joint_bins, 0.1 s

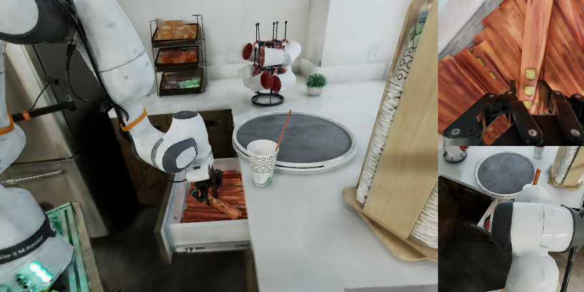R joints -25 25 13 -141 -28 174 94, 494 -59 -108, 14 0 -99, 98 15 14, 38. Camera 197 -593 459, 47 73 -50, 81 -58 -7

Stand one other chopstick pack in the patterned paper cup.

126 128 130 128 129 127 127 110
